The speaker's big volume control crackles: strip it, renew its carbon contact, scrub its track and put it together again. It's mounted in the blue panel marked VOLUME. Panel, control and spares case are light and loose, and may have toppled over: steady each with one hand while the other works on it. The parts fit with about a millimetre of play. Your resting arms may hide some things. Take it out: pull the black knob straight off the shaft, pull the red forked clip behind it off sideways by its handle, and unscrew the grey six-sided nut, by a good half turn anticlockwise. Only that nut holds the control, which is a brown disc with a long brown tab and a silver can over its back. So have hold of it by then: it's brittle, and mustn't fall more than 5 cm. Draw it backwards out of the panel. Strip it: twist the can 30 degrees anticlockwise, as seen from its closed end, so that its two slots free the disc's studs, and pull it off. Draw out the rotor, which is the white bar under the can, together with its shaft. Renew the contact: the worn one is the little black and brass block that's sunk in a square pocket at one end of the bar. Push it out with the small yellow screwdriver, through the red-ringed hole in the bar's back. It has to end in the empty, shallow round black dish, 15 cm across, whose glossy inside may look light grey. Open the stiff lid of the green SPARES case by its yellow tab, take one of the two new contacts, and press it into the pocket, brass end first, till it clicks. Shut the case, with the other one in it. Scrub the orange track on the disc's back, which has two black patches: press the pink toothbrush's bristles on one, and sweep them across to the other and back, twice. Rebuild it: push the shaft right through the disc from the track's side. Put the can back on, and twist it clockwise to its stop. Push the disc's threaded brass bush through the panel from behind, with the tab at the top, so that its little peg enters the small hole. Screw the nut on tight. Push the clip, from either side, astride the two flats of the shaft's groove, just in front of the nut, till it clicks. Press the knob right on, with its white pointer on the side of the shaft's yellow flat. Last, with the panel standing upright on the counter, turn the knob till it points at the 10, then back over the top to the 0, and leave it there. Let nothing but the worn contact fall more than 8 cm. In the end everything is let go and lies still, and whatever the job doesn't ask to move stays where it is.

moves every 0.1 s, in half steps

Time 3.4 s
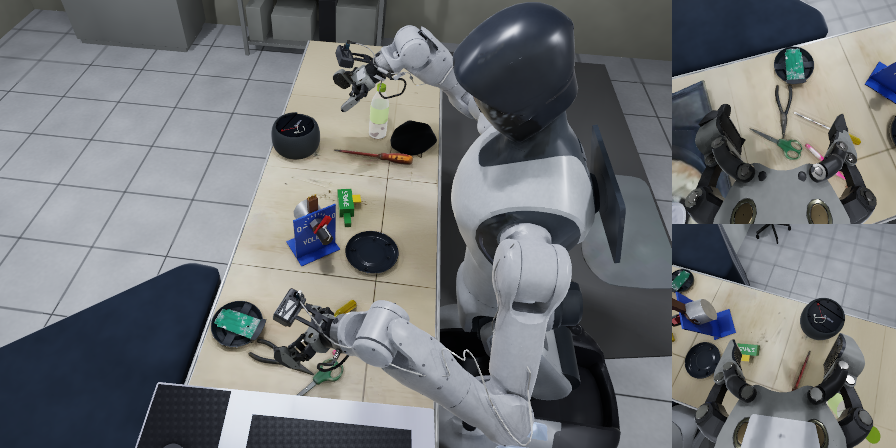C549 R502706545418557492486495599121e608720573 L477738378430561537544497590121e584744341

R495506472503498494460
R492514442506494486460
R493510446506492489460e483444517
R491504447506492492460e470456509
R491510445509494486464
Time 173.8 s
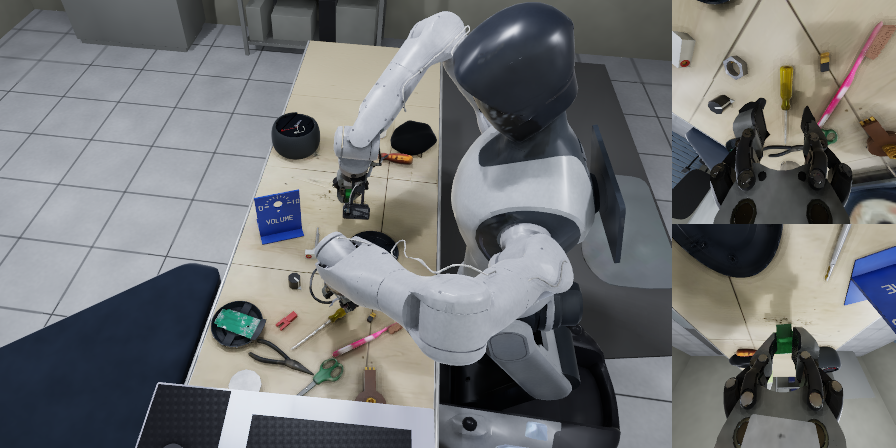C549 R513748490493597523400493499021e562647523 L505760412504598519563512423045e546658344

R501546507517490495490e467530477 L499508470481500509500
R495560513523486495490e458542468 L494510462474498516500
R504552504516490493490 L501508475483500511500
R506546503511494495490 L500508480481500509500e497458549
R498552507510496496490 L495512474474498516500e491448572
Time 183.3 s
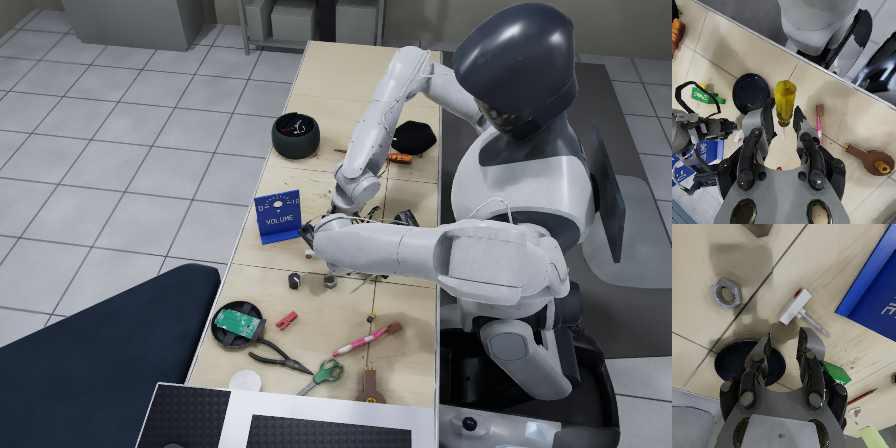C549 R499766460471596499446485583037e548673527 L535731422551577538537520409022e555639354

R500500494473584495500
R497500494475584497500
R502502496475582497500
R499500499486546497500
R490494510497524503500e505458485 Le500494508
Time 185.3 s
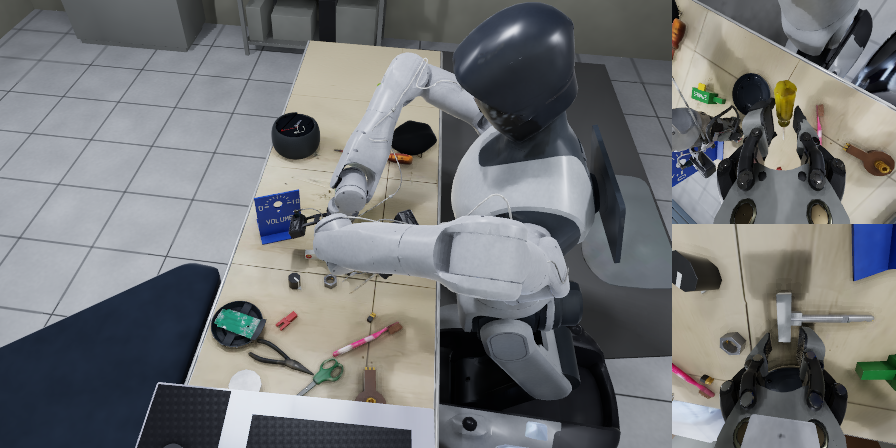C549 R495775458472596495504507600037e546674523 L535731422551577538537520409022e556638356

R490506501
R494502500
Re502488487
R497500500500500500464e500488489
R494498503501500501464
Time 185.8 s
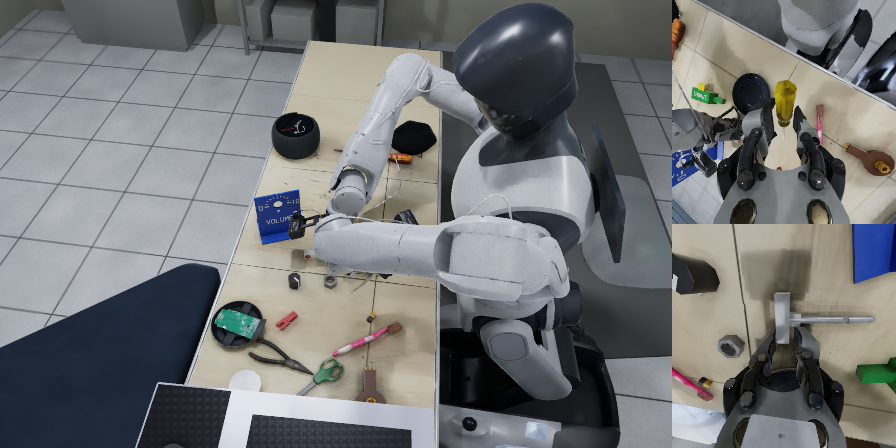C549 R495776458472596495505507600020e546672521 L535731422551577538537520409022e556638356

R494498500500500503477
R496498501500500503484
R497498500500500500484
R497498500500500500484
R496498501
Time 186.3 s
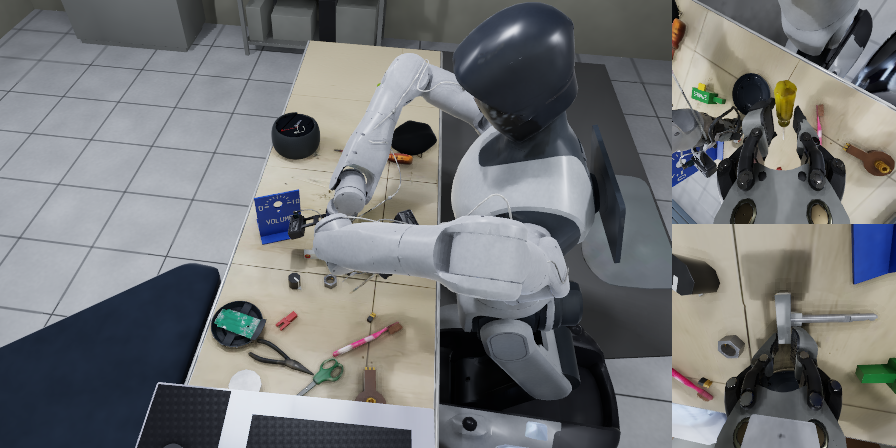C549 R495776458472596495505506600017e547671521 L535731422551577538537520409022e556638355

R497498500
R497498500
R497498500
R497498500
R497498500
R497498500
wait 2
R500470500 L500500500518526513490
R500440500 L500500500533552526490
R517430498496492493490 L501500501537556528490
R534434498492484486490e532438511 L501500501536552526490
R528452501493488490490e527450505 L501500501524536519490
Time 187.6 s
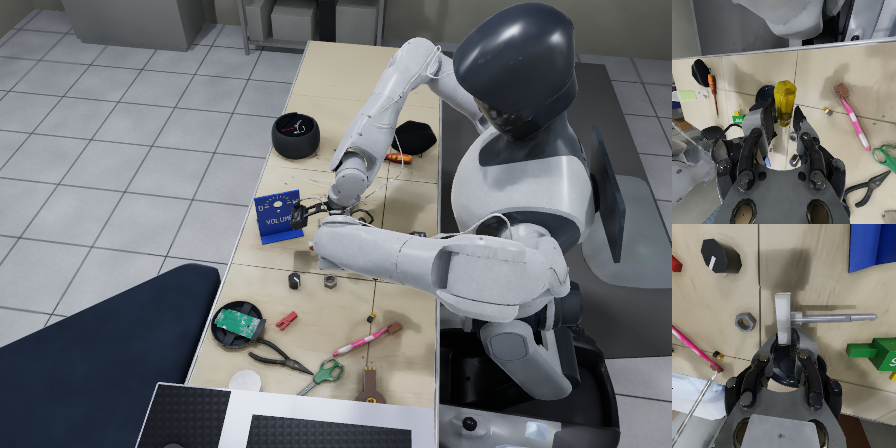C549 R499763457478597490498510599017e551662523 L535731423550578538491548413022e555642350

R535462505495488489490 L503498503522534518490
R558466500492482483490 L504498502528544521490e495526474
R554468501492484486490 L503500500526538519490e495526474
R558482500493486487490 L507518493514524512490
R568492496493486487490 L513534485503518506490
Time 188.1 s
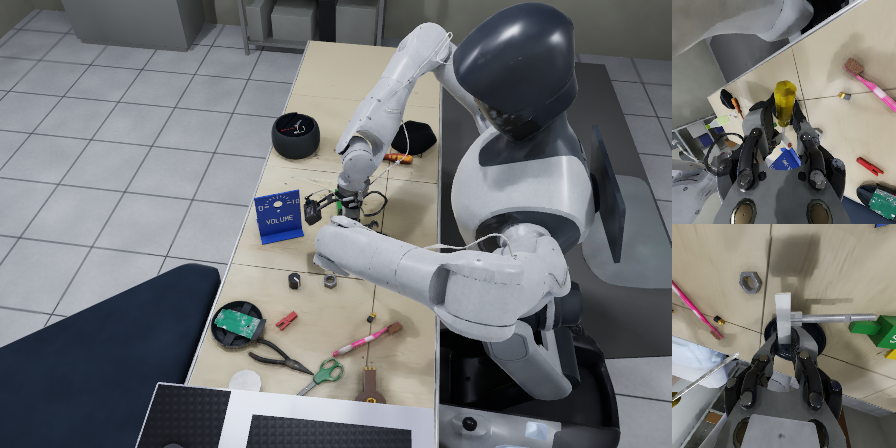C549 R513756457492598481486517597017e556656528 L536732422549579536459558430022e554647346

R577498493493484487490 L519542482500516503490
R551498496495490491490e505508526 L513530488501510501490
R551502496497492491490e502514526 L516530485501512501490
R565508493496490490490 L518538478501518504490
R578514492495488489490 L522546474501520504490
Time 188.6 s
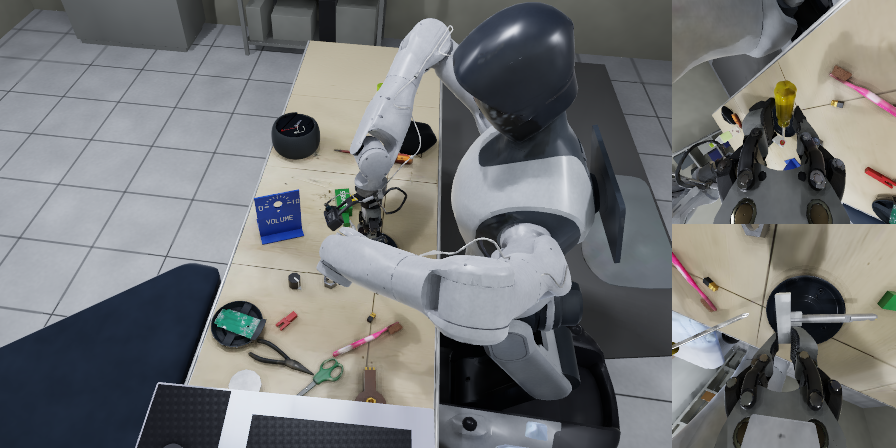C549 R528757456502597477478523595017e558657534 L540742417551581529447557437022e552649346

R552510494495492491490 L517532483501512501490
R552508494495492491490 L517518483501514501490
R562510493495490491490 L518514478503518503490
R568512493496490490490 L520512478501518501490
R554508493497492491490e497520517 L516510482501514501490
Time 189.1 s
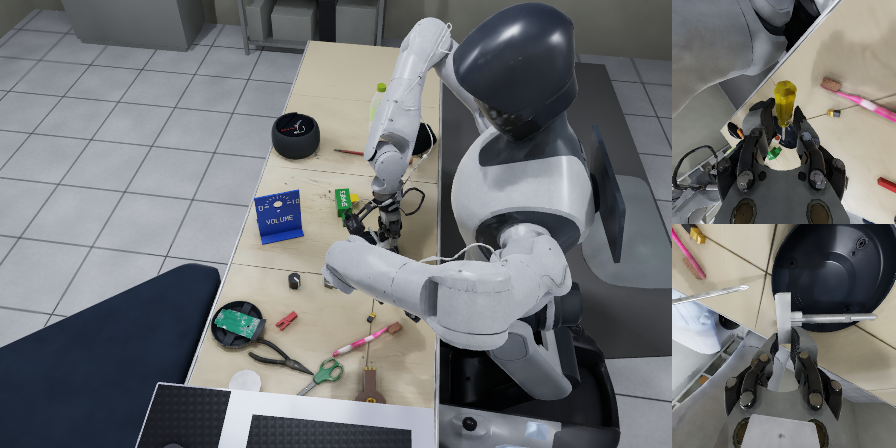C549 R542759455511596474472528592017e559659537 L544746412553582523437556446022e551650345

R528504495499496496490e497518514 L520502481503518503490
R511502497 L523498478503522503490
L519496482503522503490
L509500497501512501490
L500502511
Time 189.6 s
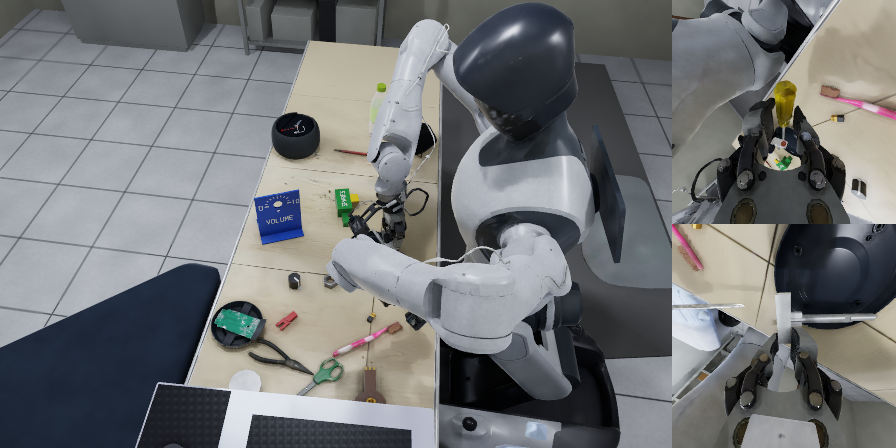C549 R545760455512596474472529592017e558661538 L548746408554582516429555457022e552650344

L497504514e487488524
L497504514500502500490e490488524
L498506510
L498504513
L498504513501502499490
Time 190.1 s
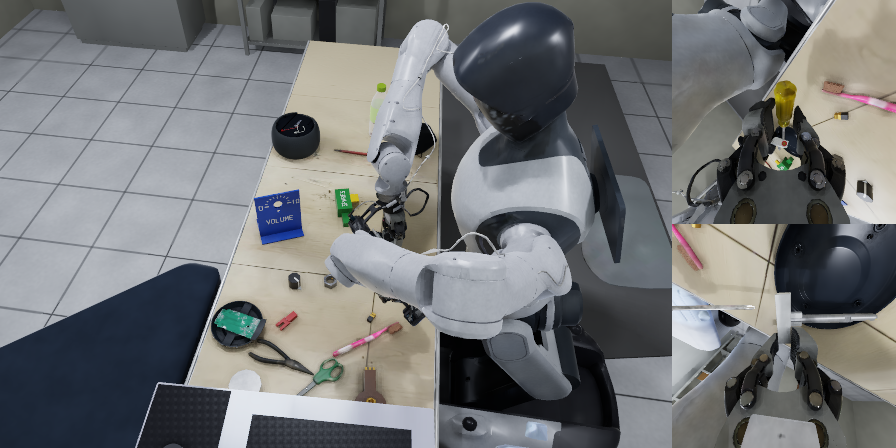C549 R545760455512596474472529592017e558661538 L548747411555582515428555457022e550649348

L498502510
L500500506
hold
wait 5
L496504504
L494506508
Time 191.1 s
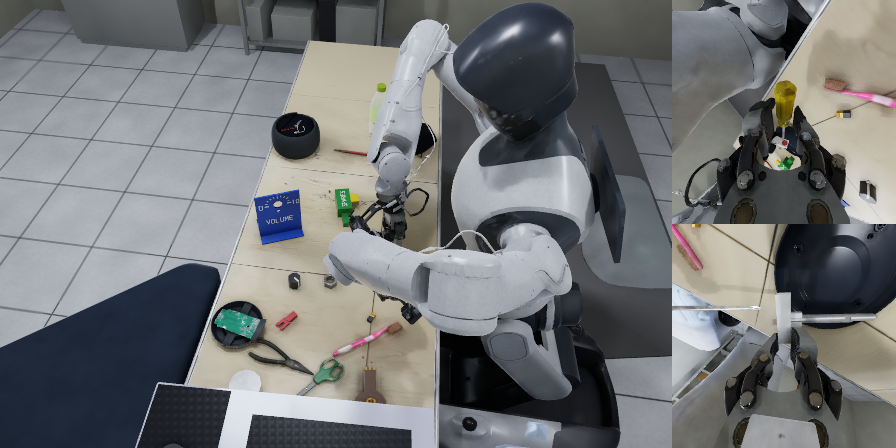C549 R545760455512596474472529592017e558661538 L547748413555582516428556458022e548649349

L496508510
L497506508
L496506507
L494506508
L497506506
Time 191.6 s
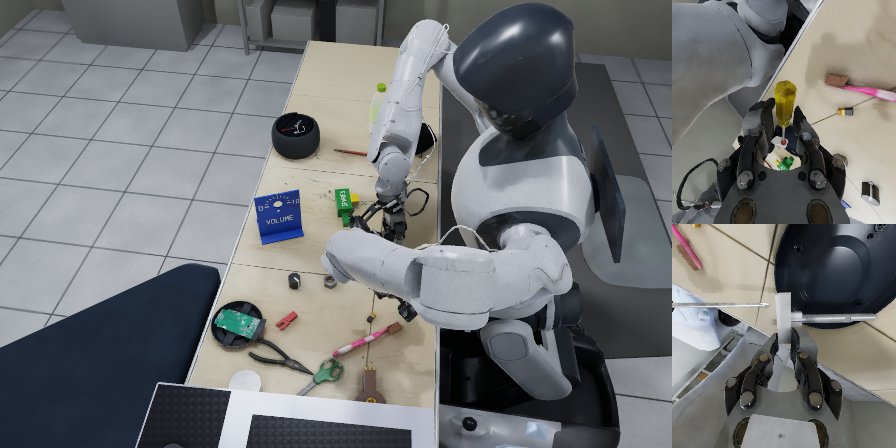C549 R545760455512596474472529592017e558661538 L546749415555582516428556458022e546650352

hold
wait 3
L497500500
L499502501
L500502503
L498502504
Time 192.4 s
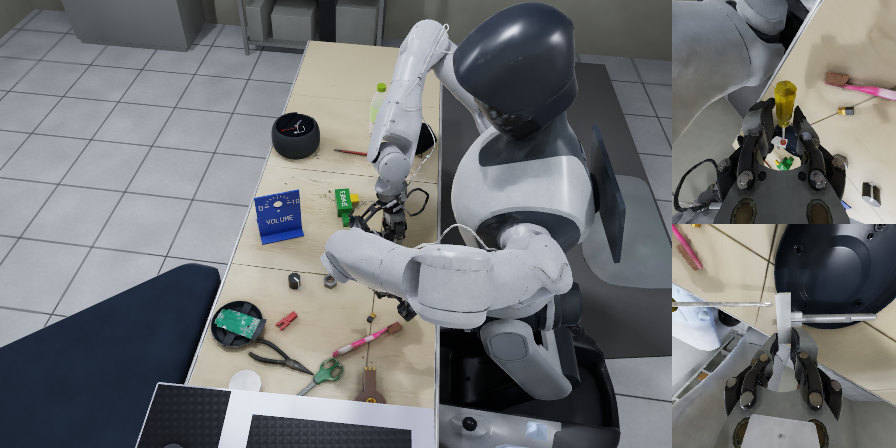C549 R545760455512596474472529592017e558661538 L546750416555582515428556458022e545650352

L497502506
L498502507
L498502507
L498502507
L498502504
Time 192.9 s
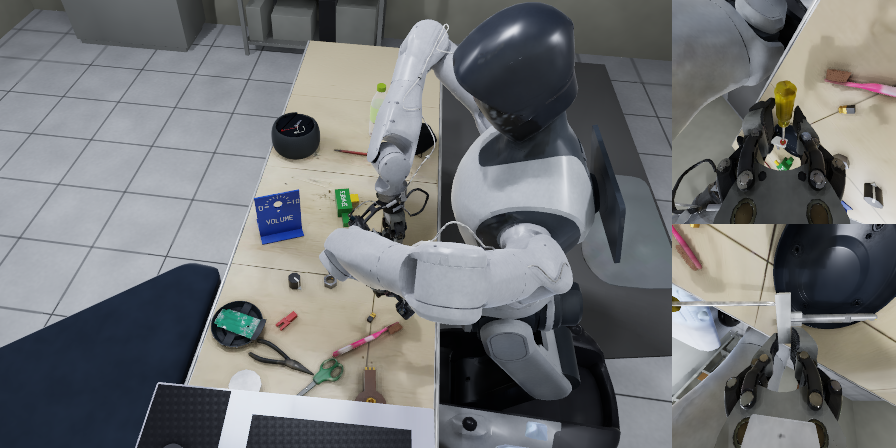C549 R545760455512596474472528592017e558661538 L545751417555582515428556458022e544650354

hold
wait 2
L498500507
L498502510
L497502511
L495502513
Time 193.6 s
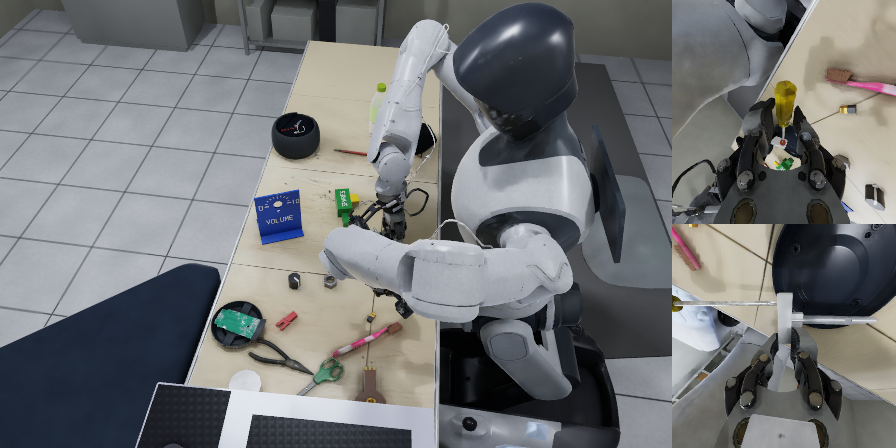C549 R545760455512596474472528592017e558661538 L545751418555582514428556458022e543650355

R500498497 L495502515
R502496496 L495502515
R500496494 L494502517
R502496493 L494502520
R502494493 L494500517
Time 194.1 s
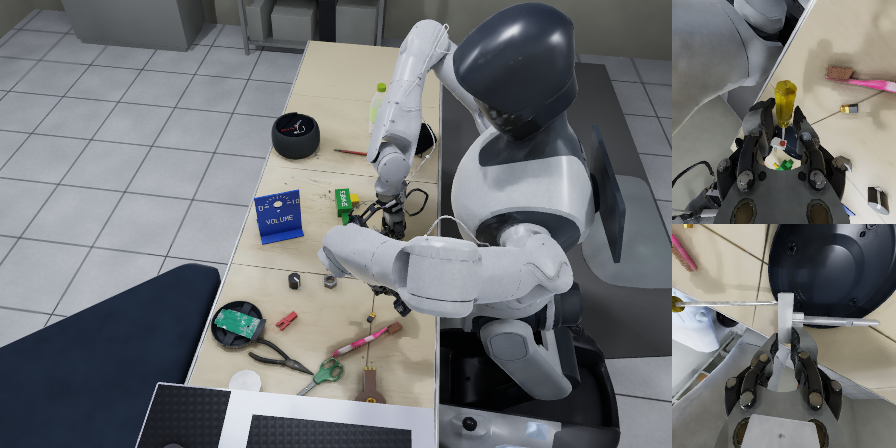C549 R545760456512596475473527592017e558661538 L545752419556582513428556458022e542651357

R502494490 L495498515
R502494490 L500494500
R502494490 L502490487
R503494492 L505488482
L503492489
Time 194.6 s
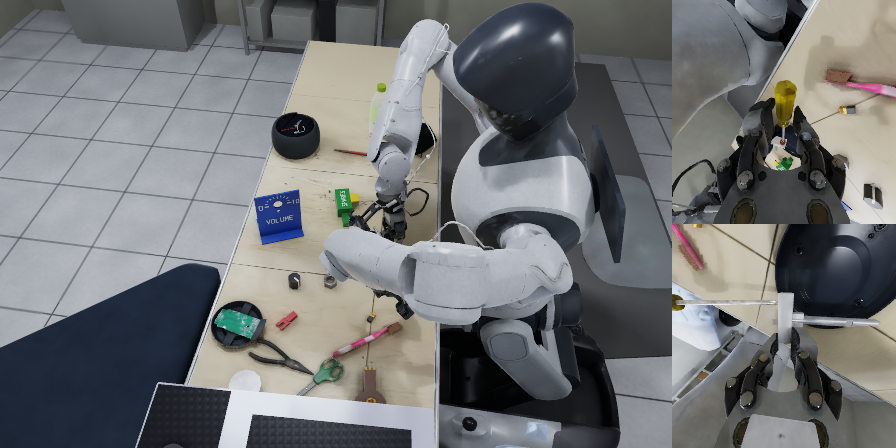C549 R545759454512596473472529591017e558661538 L545751417555582516429556458022e544650354

L505494487
R498502504 L506496483
R498504504 L506496480
R498502504 L506496483
R497502503 L506496483
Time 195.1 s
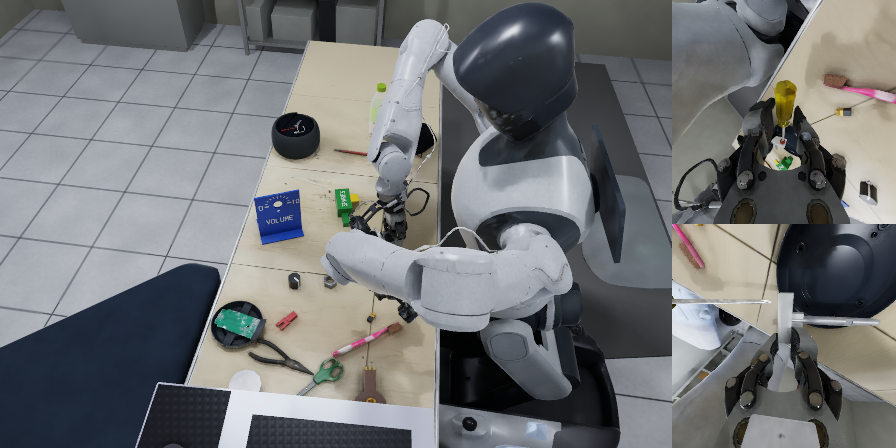C549 R545759454512596473472529591017e558661538 L546749414555582516429556458022e546650351

R497502503 L506496483
R498502504 L506496483
R497502503 L504498490
R497502503 L503500494
R497502503 L503500494
R497502503 L503500494
R497502503 L503500494
R497502503 L504500496
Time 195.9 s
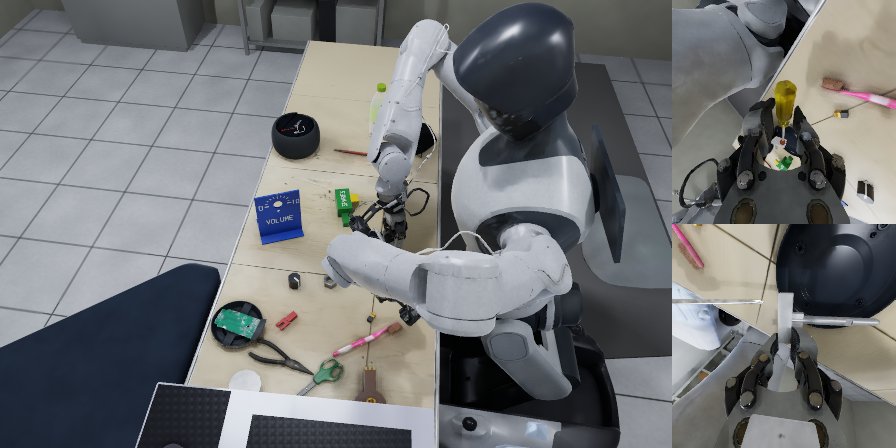C549 R545759454512596474472529591017e558661538 L546749412555582516429556458022e548650349

L504500496
hold
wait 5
L498506504503500500490
L497512508507500502490
L494514511508500503490
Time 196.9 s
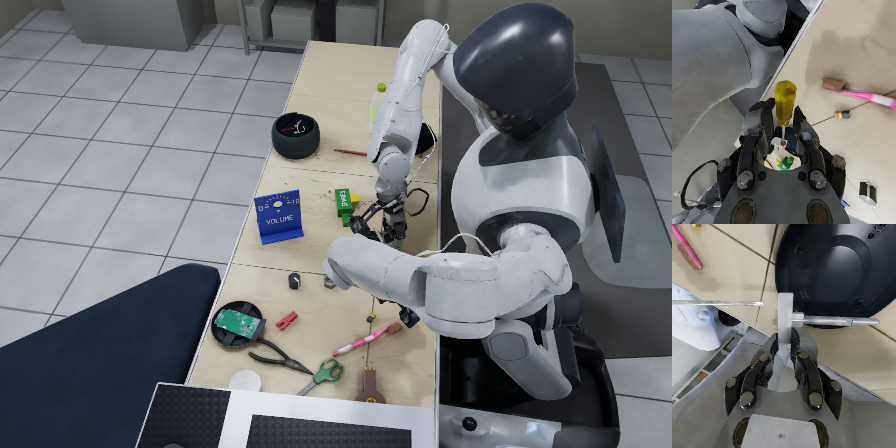C549 R545760455512596474472529592017e558661538 L546750413554582518428556460022e548651349

L495514513508498503490
L495514513507498502490
L498512510507498502490
L497508508507500502490
L500504506
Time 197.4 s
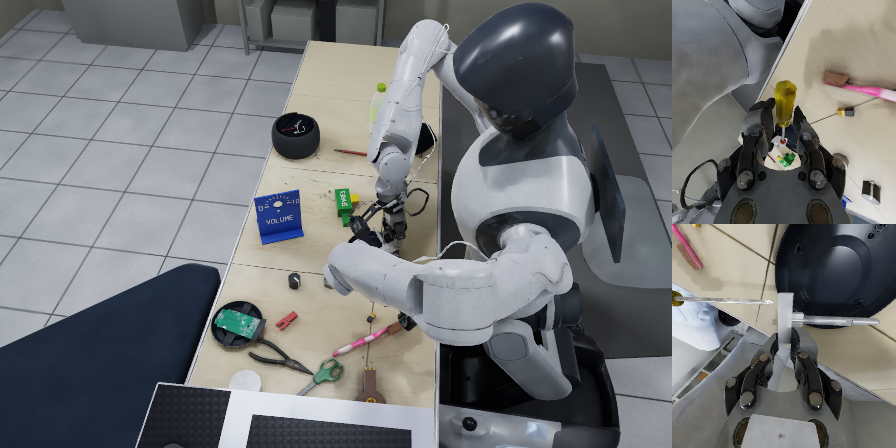C549 R545760455512596474472529592017e558661538 L546753415553582523427557463022e547653347

L498502507
L496500507
L496500507
L497502508
L498502510
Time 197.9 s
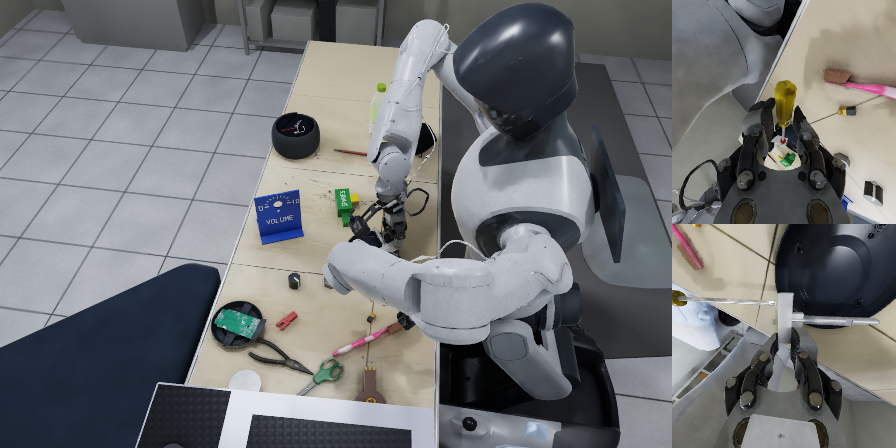C549 R545760455512596474472529592017e558661538 L546753416553582523427558463022e546653348

L498500510
L496500510
L496500507
L498500504
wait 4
L498502507
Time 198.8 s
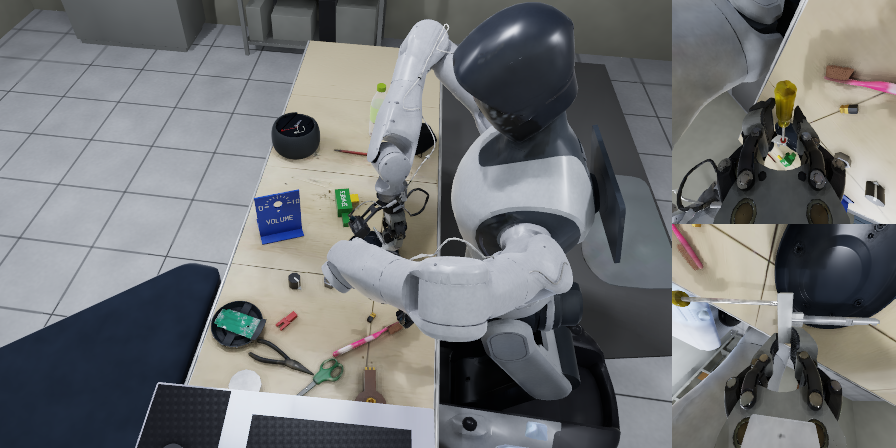C549 R545760455512596474472529592017e558661538 L545754417553582523427558463022e545653349

L497502508
L497502511
L495502513
L497502511
L497502508
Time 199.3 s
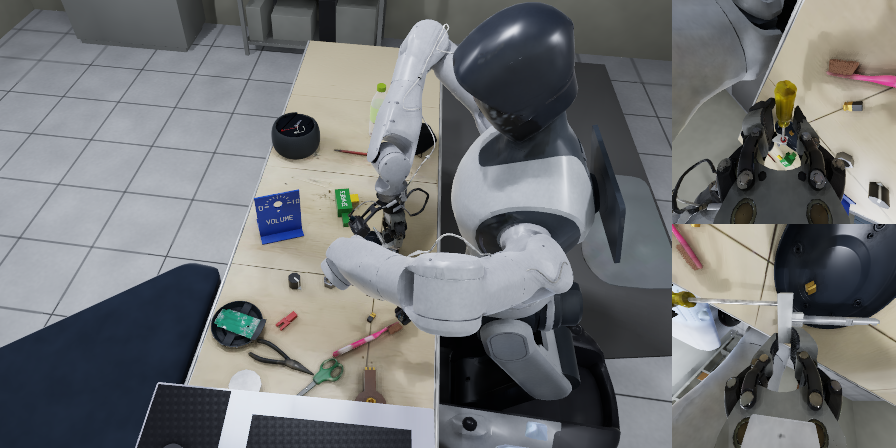C549 R545760455512596474472529592017e558661538 L545754419553582523427558463022e544653351

L497502508
L496502510
L498500507
hold
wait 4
L505496482
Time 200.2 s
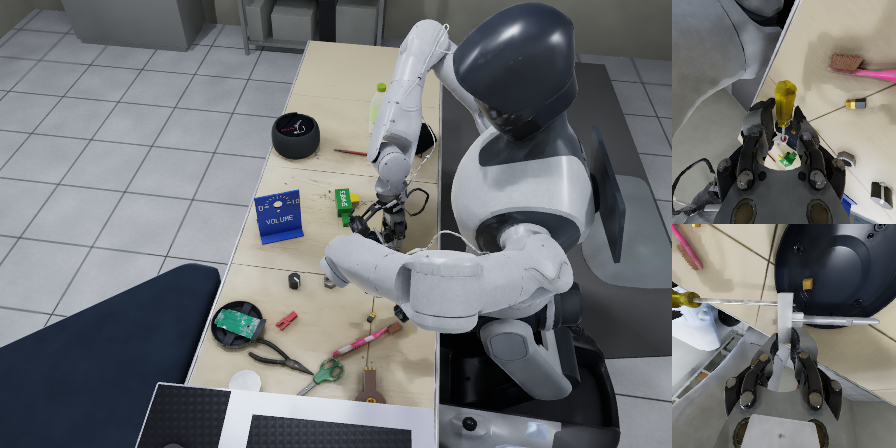C549 R545760455512596474472529592017e558661538 L544754420553582523427558463022e543653352

L509490463
L511488454
L511488454
L489490469490494510490
L468490484480488516490
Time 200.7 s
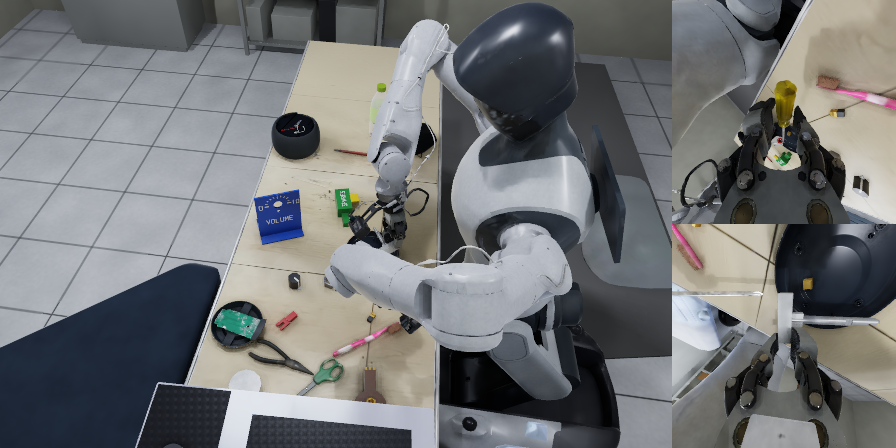C549 R545760455512596474472529592017e559660538 L544752411549585521426553457022e550652345

R484482518500502500490 L459490495478486521490
R468464536500504500490 L459492500480486519490
R465466533499506501490 L470494503487492515490
R465464533499506501490 L472494505488494514490
R464458540500506500490 L469494502487490515490
